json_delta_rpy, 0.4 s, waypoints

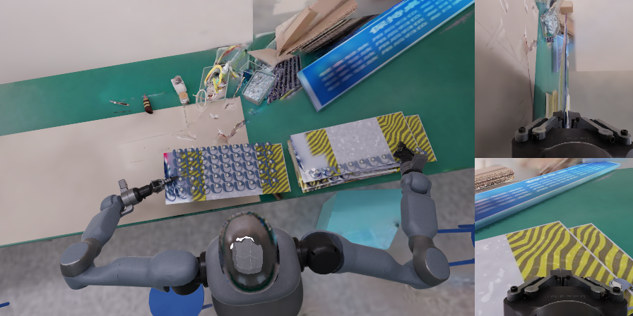R 418 -776 129, 78 -32 -53, -38 -92 0, 2. L 409 282 158, 32 -94 -14, 1 -14 99, 9. Camera -3 -5 1428, 34 0 -94, -15 -99 -5

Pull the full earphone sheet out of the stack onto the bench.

{"right": {"position": {"x": -33.6, "y": 14.3, "z": 56.4}, "rotation": {"roll": -0.2, "pitch": 0.0, "yaw": 0.3}, "grip": 0.59}, "left": {"position": {"x": 44.4, "y": 15.5, "z": -42.5}, "rotation": {"roll": -0.2, "pitch": -0.1, "yaw": -0.2}, "grip": 0.00}}
